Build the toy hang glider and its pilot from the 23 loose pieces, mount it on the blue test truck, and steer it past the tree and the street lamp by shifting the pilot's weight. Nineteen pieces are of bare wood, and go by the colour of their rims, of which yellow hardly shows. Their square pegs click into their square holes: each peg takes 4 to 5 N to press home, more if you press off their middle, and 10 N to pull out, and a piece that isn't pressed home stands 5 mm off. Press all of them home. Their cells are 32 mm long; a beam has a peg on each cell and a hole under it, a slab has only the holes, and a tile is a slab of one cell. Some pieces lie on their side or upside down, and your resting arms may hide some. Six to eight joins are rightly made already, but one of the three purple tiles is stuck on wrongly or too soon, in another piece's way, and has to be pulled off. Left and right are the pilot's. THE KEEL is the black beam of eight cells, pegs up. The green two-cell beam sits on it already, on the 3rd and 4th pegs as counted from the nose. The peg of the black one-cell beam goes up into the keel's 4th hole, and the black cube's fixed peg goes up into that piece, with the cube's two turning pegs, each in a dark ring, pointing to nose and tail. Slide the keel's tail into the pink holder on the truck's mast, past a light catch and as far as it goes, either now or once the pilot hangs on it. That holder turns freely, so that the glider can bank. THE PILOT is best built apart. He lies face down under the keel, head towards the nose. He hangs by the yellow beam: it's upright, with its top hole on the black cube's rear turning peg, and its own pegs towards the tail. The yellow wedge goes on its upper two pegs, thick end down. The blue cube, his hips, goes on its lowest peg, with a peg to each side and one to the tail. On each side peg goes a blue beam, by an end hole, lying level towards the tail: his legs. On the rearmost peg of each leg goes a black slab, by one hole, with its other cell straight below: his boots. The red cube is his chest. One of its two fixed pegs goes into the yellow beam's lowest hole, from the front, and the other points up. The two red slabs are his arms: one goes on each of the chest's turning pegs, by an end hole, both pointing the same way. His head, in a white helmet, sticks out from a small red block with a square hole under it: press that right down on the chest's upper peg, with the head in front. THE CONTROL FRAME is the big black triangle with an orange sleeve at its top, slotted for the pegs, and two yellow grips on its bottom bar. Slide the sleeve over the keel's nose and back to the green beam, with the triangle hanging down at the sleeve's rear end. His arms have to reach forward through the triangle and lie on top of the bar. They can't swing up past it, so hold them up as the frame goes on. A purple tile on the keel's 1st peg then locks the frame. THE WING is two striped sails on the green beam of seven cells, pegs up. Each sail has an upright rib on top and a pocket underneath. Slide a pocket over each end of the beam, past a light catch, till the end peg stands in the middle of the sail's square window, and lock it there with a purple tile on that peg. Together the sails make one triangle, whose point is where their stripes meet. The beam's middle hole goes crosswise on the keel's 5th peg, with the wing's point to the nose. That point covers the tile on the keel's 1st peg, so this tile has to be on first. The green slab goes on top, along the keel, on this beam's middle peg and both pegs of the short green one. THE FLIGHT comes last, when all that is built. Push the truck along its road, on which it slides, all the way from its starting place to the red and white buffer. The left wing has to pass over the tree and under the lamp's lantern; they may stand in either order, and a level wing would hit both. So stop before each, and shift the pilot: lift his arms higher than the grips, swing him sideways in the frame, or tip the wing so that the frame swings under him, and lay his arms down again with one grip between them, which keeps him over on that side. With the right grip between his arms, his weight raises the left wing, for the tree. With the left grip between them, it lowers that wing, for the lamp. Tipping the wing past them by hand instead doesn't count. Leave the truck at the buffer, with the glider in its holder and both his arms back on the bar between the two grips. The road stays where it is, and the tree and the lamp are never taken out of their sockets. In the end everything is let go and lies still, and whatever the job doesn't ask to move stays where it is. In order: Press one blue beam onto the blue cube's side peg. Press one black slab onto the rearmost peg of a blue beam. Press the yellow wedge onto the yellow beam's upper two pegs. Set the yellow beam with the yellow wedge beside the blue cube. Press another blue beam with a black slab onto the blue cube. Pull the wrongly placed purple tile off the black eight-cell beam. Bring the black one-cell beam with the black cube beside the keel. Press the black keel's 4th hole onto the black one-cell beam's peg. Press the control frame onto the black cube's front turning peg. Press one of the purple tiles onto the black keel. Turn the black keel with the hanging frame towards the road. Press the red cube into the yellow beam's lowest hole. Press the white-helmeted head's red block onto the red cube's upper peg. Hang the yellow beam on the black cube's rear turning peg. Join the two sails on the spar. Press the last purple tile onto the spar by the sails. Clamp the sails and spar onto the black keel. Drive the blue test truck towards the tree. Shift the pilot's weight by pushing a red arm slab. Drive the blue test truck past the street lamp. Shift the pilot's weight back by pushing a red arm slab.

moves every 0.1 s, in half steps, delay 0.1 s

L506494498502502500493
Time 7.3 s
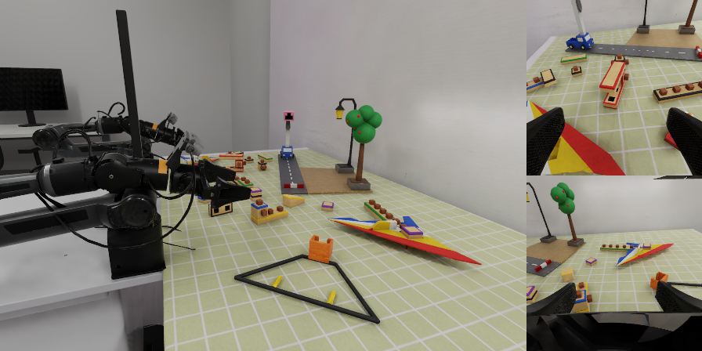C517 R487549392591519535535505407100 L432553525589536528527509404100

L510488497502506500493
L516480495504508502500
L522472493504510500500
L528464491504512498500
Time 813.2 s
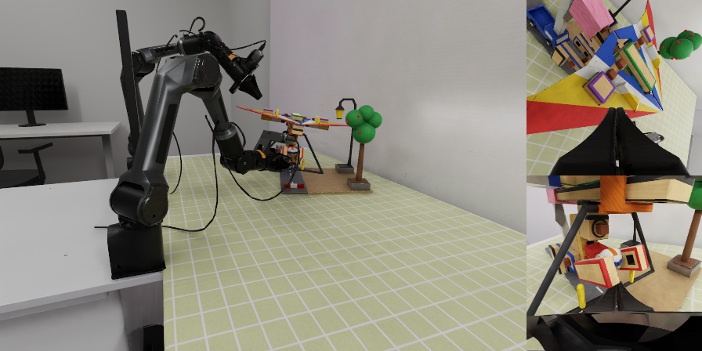C517 R517557480562517577577507436000 L495510500567574496559444441000

R502482496 L498506500
R502488496 L496512500
R502492498 L492520500
R502492498 L488520501
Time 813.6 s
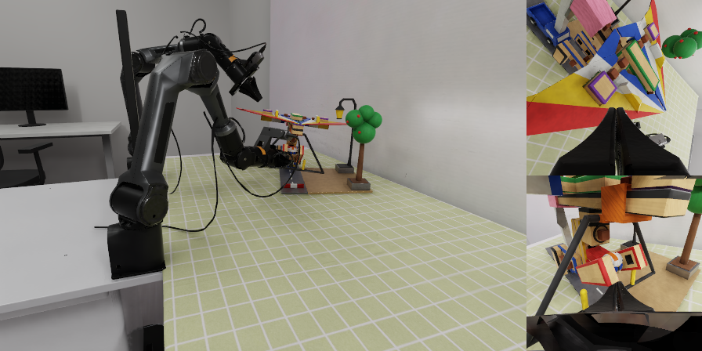C517 R517556480562518576577506436000 L495512500566575496559445441000

R502492498 L482520501
R502492496 L478520501
R502492496 L476526501
R502492498 L476530501
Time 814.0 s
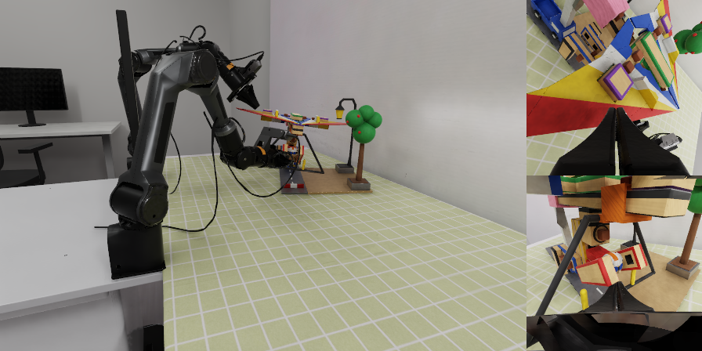C517 R517556480562518576577506436000 L492518501565576496560446441000

R502492498 L478534501
R502492498 L482536499
R506490498 L484540499
R510488499 L486542499
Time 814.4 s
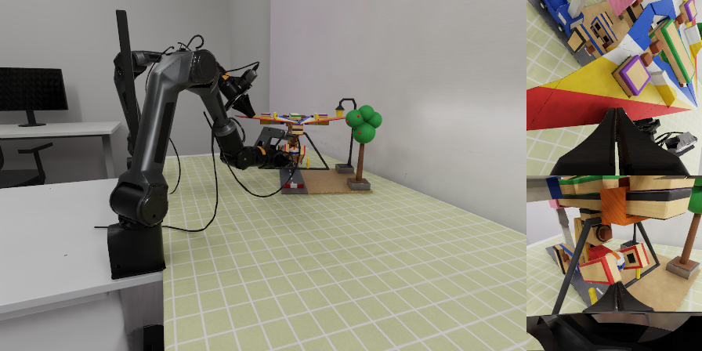C517 R517555480562518576577506436000 L489526501565576496560445442000

R514490497 L490542499
R514492497 L494544500
R512492499 L498542498
R510492501 L502540496
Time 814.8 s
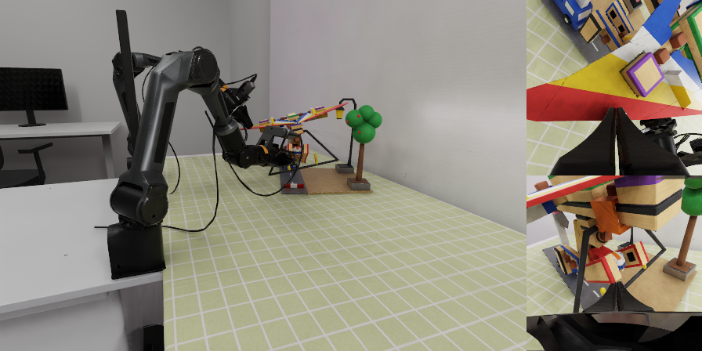C517 R519555480563518576576506435000 L487535502566575496560445442000

R506494500 L502524496
R506496500 L504524496
R506496500 L504526496
R504494500 L504526496
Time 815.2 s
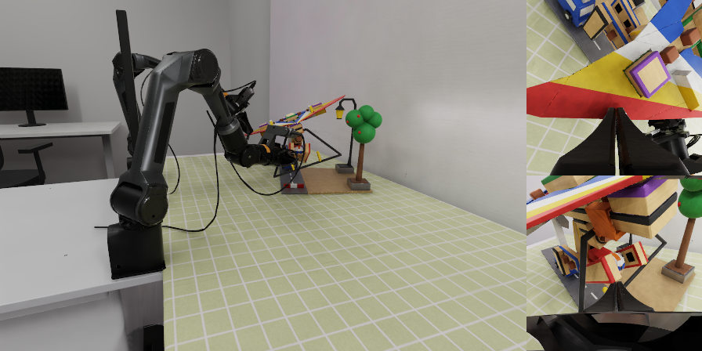C517 R521554480563518576576506435000 L487540502567574496559444442000

R504496500 L504524496
R504498500 L504522496
R504496500 L504522496
R502496500 L504518496
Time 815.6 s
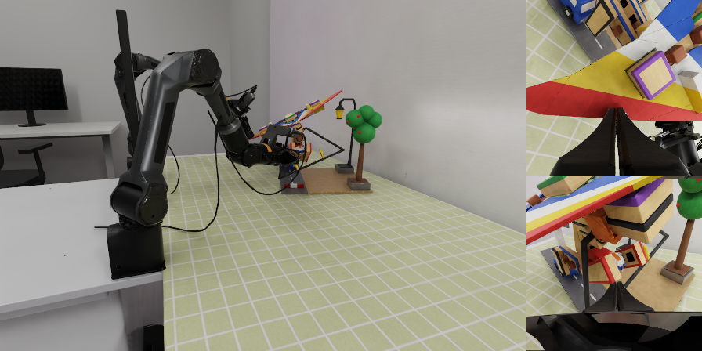C517 R521553480563518576576506435000 L488543502567574496559444442000

R502498500 L504518496
R502498500 L504518496
L502514496
L502510496
